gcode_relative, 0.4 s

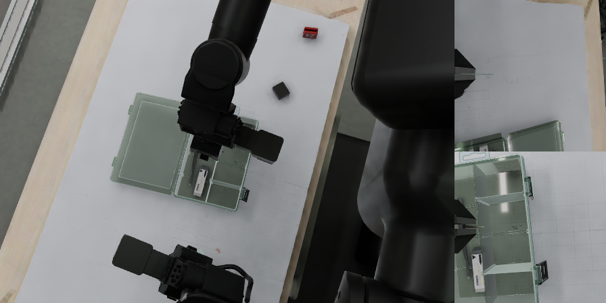R 276 -18 64, 1 -1 -100, 6 100 -1, 6. L 276 229 150, 37 -3 -93, -9 -100 0, 1. Camera 176 216 1103, 7 -22 -97, -96 -29 0

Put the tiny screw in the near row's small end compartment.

T1 G91 G1 X-23.9 Y47.2 Z-0.4 A0.1 B-0.3 C3.5 S2.8
T2 G91 G1 X0.0 Y0.0 Z0.0 A0.0 B0.0 C0.0 S0.0
